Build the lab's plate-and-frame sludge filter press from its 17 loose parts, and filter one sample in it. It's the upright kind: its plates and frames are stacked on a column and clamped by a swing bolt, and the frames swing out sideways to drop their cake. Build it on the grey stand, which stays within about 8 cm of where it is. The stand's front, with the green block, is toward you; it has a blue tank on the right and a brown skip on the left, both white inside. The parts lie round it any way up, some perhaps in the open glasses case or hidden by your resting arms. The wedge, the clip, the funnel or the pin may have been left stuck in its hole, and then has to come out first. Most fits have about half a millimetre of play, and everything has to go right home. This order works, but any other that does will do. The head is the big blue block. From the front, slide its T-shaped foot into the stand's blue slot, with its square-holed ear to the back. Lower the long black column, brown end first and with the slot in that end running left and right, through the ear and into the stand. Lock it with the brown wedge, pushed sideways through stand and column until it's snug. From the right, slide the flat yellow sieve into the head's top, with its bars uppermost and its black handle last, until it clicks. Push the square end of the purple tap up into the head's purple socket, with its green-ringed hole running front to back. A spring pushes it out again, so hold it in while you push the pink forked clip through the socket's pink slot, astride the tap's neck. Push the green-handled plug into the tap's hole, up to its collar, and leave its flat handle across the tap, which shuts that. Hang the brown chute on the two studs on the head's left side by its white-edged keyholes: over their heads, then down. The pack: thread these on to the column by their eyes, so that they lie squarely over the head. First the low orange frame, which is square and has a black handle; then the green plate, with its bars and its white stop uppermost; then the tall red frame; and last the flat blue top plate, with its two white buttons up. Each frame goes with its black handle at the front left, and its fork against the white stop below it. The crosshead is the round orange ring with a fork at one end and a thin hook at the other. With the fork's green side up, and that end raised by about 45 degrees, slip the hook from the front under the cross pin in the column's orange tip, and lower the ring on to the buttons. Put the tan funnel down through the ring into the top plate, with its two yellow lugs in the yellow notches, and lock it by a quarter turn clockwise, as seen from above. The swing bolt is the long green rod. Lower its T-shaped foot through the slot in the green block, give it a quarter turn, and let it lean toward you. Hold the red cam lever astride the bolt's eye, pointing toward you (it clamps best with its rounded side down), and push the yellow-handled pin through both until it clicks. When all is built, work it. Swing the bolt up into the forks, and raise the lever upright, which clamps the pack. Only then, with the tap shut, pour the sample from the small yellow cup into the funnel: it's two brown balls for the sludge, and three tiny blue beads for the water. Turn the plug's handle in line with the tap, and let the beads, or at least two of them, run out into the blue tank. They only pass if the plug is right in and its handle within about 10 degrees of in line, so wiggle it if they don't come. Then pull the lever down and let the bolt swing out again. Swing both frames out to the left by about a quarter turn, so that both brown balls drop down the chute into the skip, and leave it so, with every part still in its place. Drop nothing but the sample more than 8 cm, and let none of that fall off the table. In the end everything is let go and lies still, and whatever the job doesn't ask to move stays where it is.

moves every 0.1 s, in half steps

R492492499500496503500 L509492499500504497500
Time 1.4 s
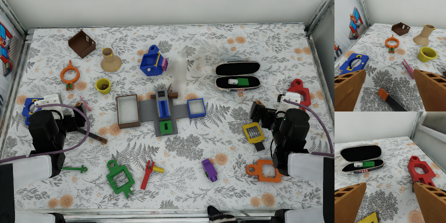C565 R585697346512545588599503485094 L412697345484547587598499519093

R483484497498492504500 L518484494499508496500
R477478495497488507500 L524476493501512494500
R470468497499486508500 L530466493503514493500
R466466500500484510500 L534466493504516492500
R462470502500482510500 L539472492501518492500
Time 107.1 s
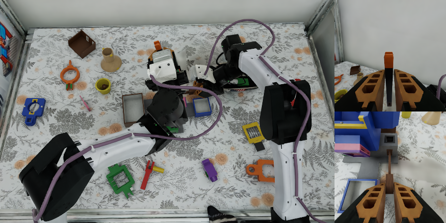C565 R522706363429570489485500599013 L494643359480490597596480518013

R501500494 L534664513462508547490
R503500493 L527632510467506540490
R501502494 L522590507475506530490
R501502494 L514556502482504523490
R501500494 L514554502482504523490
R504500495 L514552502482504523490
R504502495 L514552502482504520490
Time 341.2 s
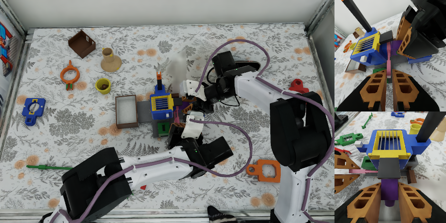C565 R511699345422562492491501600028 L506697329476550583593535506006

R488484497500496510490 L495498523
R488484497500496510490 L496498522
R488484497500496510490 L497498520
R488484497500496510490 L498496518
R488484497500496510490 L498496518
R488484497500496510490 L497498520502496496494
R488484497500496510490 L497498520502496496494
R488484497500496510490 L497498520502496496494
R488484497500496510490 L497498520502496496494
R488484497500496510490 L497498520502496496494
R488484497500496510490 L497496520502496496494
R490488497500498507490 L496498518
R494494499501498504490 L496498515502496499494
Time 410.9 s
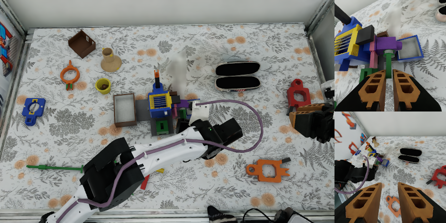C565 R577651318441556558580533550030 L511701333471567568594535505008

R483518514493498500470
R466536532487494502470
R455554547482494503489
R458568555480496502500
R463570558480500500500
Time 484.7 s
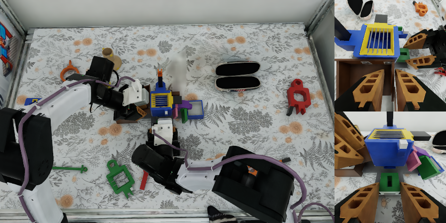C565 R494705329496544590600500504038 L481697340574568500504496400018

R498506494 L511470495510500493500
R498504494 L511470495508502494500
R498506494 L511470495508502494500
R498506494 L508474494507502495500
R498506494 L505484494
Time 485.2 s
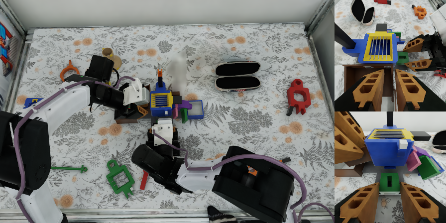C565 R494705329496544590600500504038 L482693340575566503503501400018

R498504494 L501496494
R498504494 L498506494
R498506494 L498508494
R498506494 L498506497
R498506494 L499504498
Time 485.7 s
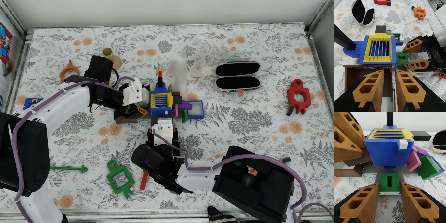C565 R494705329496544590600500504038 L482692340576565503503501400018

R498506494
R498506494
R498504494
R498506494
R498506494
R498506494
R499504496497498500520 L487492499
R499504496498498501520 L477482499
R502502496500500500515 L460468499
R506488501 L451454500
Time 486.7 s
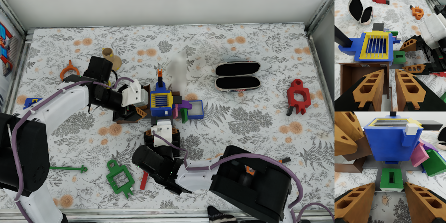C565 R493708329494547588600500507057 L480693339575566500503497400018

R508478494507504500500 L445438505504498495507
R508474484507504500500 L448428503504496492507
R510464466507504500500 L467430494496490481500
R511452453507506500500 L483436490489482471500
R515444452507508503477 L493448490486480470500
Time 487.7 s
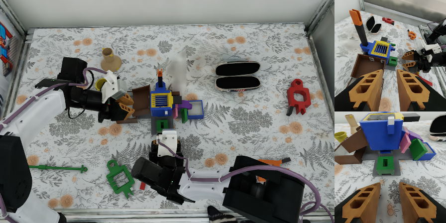C565 R497707319497553585600503501035 L473679336587550506517482403024

R536452492507518507500 L495470511501488484500
R533450494507518507500 L495474511500488486500
R534450496507518507500 L493476507500488486500
R532452497507516507500 L493476507501488487500
R532452500507516507500 L491474509502488486500
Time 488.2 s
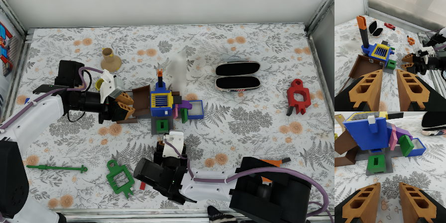C565 R501706317502556583600507493035 L474677335589544509522476405024

R532452500507516507500 L493474510502488486500
R533454498506516505500 L493474510502488486500
R532456497505516507500 L493474510502488486500
R533456498505516507500 L493474510503488488500
R532456500505516507500 L491472511503490488500
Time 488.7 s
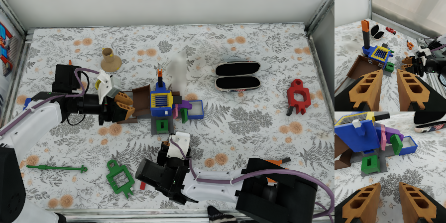C565 R504706316506558581599510486035 L474676335591539512525471408024

R530456501503514508500 L492472513503490488500
R531458502503514508500 L491474511503488488500
R531458502503514508500 L491476509503488488500
R533460501503514508500 L493474510503488488500
R533462498503514508500 L492470513505488487500
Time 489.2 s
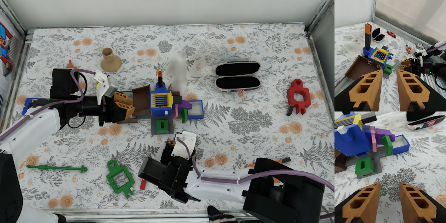C565 R508705315509561579597514478035 L474674334593534516528465411024

R534462500502514506500 L490470514505488487500
R530464501503512505500 L489474513506492491500
R532466500502512503500 L490474514506492491500
R532466500502512503500 L491474511506490491500
R527464500504510502500 L491478511509492491500
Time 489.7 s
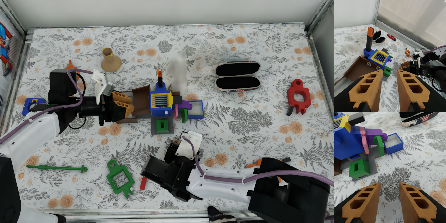C565 R511705315512564576595516472035 L474672334594530519530460413024

R528462502505510504500 L491476509509490491500
R530464501503510505500 L491474511507490490500
R527462500505508504500 L491476511507492493500
R526464501506506501500 L490476514510494493500
R520466500506504498500 L490480514512494496500
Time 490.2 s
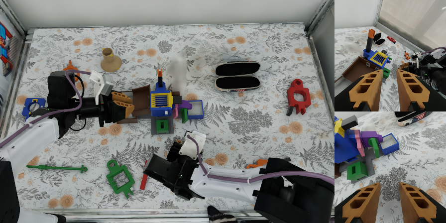C565 R513704314513565575593518468035 L474671334594526521531457415024

R518468502506504498500 L491482511512494499500
R517466503506504498500 L490484510512496499500
R517466503507502500500 L491486509510496500500
R513468505507502500500 L493492507507498500500
R511478505506502498500 L498498504
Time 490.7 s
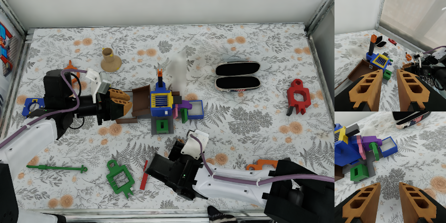C565 R514701314513565575592520467035 L473669336594525524532461414024

R511490505505502494500
R508496504505500494500
R503496505
hold
hold
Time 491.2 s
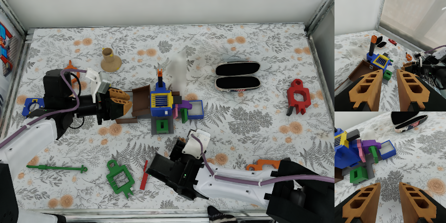C565 R515700315515563576592519467035 L473668336594524524532461413024

hold
hold
R496502501
R496502501
R496502501
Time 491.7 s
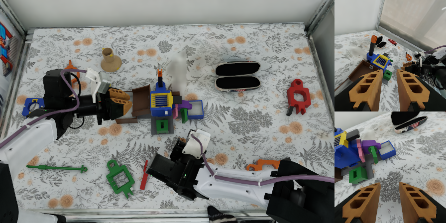C565 R516700315515563576593518467035 L473668336594524524532461413024

hold
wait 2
R503502498498504504500 L499500498498498497500
R510502497496508505500 L500496497497494495500
R517502496493510507500 L500492497494492492500
R521502495491512509500 L500482503497492490500
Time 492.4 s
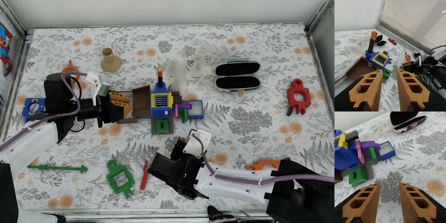C565 R516700315516563576592519465035 L473670335594524525533457416024

R525502490490512510500 L500472507499490488500
R527502486489512508500 L500470507501490487500
R527502483487512509500 L501470504499490488500
R527502483485512510500 L501470504500490490500
R529504482484514509500 L500468507500490490500
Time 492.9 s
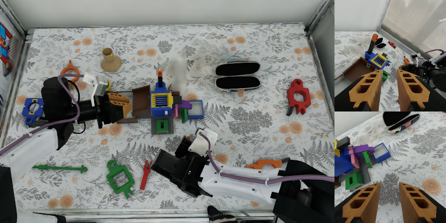C565 R520699315518565574588522459035 L472669334594519528534452419024

R529504482484514509500 L500470507500490490500
R526506481484512509500 L500472507500488490500
R526504481484512509500 L500474507499488488500
R528504480484512509500 L499472508500486490500
R529504479484512509500 L498470511500486490500
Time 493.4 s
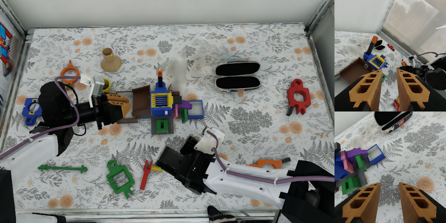C565 R524699315520568570584525452035 L472667333594514531533446423024

R529506479484512509500 L499470513502484489500
R529506479484514509500 L498470514502484489500
R526506479483514510500 L499472513500484490500
R528506477481514508500 L499470513500484490500
R547506473476522515500 L500460510496478481500
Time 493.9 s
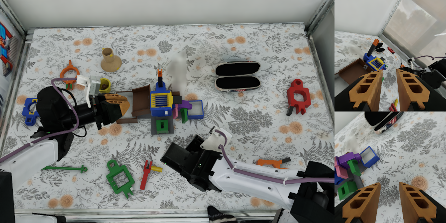C565 R528699314521572566579526445035 L471665333593510536534441427024

R566506468472530520500 L501452504490470473500
R582506463469538525500 L501444504487464465500
R583508458465540527500 L497432507487462460500
R581510455463542527500 L494426512487458458500
R578512451461540528500 L490426514485456454500
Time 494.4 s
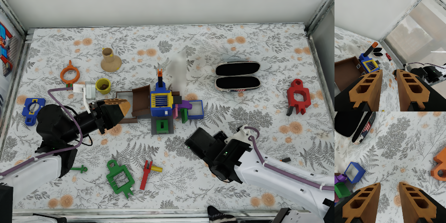C565 R542698313524581553561530427035 L473661331588501547533427440024

R574512449461540528500 L489426513485456454500
R572512446459540529500 L485428513483454453500
R569512446460538531500 L480430514483454453500
R568512444459538532500 L478432513482452451500
R564512442460536533500 L476436515482452451500
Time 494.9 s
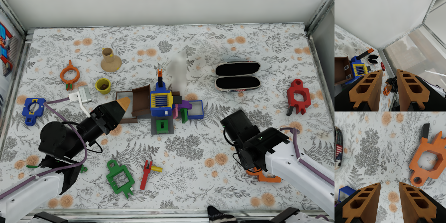C565 R561698310522593531528524407035 L474652329574489566525413458024

R558510444460534533500 L475440513480452451500
R530508449467518526500 L472456515483460463500
R521506450470514527500 L471476518488468477500
R516502457473514527500 L474494521491476487500
R522498462475518527500 L482500516494484492500
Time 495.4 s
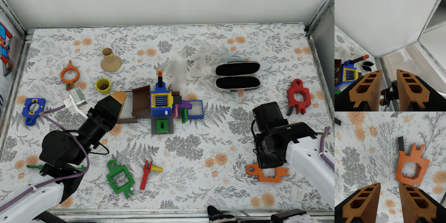C565 R573700305515598514507513401035 L472645330562483577516407466024

R508494467479510522500 L488498511495488493500
R499492474483506522500 L491498509497490495500
R497490478483506522500 L493498507497492495500
R499488481485508520500 L495498503498494497500
R498488484487508519500 L497496502
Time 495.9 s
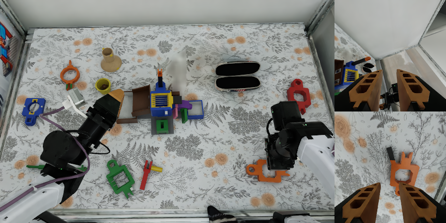C565 R578700303511599508498508400035 L471646331558483580516406469024

R494490485487506519500
R494492485485508520500 L500494500
R495490486485508520500 L502494499
R491490487487506519500 L502494499
R485488489490502517500 L502494499
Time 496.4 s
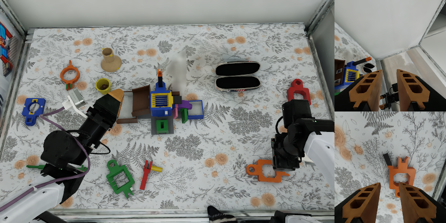C565 R581700302507600503491504400035 L470646331557484581516406470024

R479490488492500516500 L502494499
R479490491492498513500 L502494499
R479490491492500513500 L502494499
R479490491492500513500 L502494499
R481492491494500512500 L502496499
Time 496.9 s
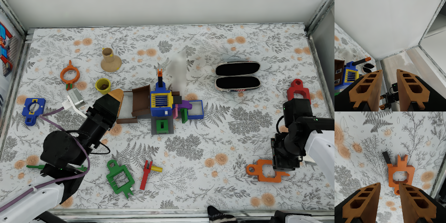C565 R580699301504600502492502400035 L470646331557484581516406470024

R487494492494500509500
R491498491496500505500
R498498497
R500500500
hold
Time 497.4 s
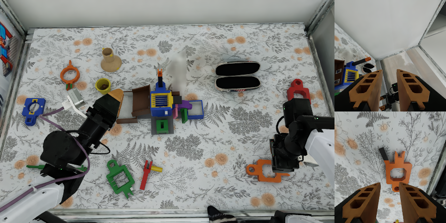C565 R579699300500600499492499400035 L470646331557484581516406470024

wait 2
R501516504
R499534506
R497532507
R496542505
R496542508
R497540507
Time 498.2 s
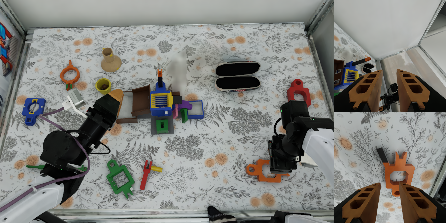C565 R579703300500600497492497400035 L470646331557484581516406470024

R497538507
R499534508507502500500
R497534507506500501500
R497530507
R496530505
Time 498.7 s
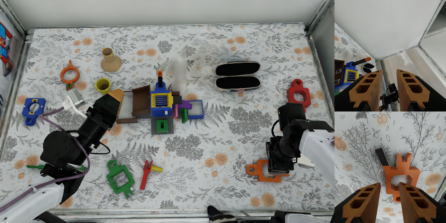C565 R579707300500600498492498400035 L470646331557484581516406470024

R496530505
R497530502
R497526502
R497520502
R497516502
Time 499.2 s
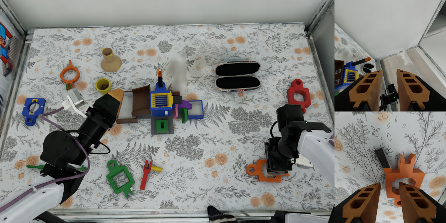C565 R579710301500600499492499400035 L470645331557483581516406470024

R496516501
R497516500
R497512500
R498506501
hold
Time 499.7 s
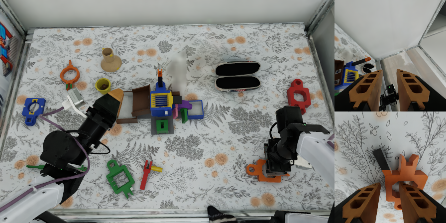C565 R579711301500600500492500400035 L470645331557483581516406470024

hold
hold
hold
R497500500
R494500502503502500500
R494500502
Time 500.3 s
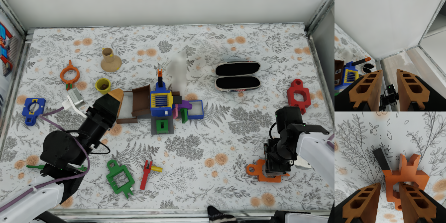C565 R578712301500600500491500400035 L470645331557483581516406470024

R495498503
R498496504
R498496504
R498496504502498499465
R498496504502498499465
